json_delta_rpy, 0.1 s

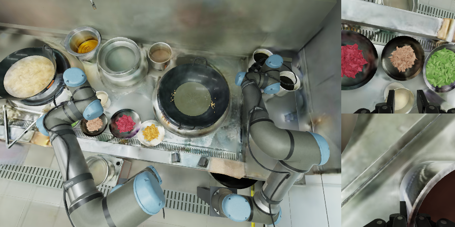R 749 -488 160, 14 -15 -98, 69 -69 20, 7. L 422 506 359, -3 27 -96, -9 96 28, 32. Camera 109 45 1207, 34 3 -94, 8 -100 0

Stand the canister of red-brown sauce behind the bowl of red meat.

{"right": {"position": {"x": -7.2, "y": 21.4, "z": 22.5}, "rotation": {"roll": 0.0, "pitch": 0.3, "yaw": -2.6}, "grip": 0.00}, "left": {"grip": 0.37}}
